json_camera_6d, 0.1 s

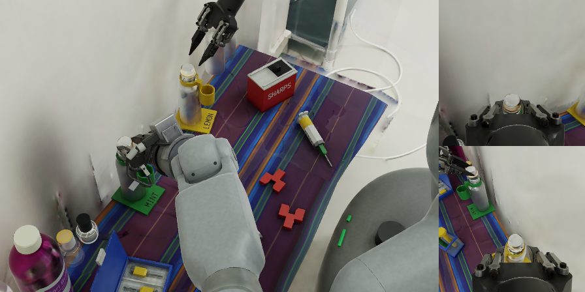R -49 -200 1274, -52 75 41, -54 -66 52, 40. L -185 -4 1140, -56 -11 82, 73 -53 42, 29. Camera 1068, 0 -62 -78
{"right": {"position": [-0.049, -0.200, 1.274], "rotation": [-0.664, -0.049, -0.746, -0.540, -0.658, 0.525], "gripper": 0.040}, "left": {"position": [-0.185, -0.004, 1.140], "rotation": [-0.389, -0.841, -0.377, 0.734, -0.530, 0.424], "gripper": 0.029}}

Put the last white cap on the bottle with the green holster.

{"right": {"position": [-0.049, -0.200, 1.275], "rotation": [-0.664, -0.049, -0.747, -0.540, -0.659, 0.524], "gripper": 0.041}, "left": {"position": [-0.185, 0.000, 1.145], "rotation": [-0.390, -0.840, -0.376, 0.735, -0.531, 0.422], "gripper": 0.000}}
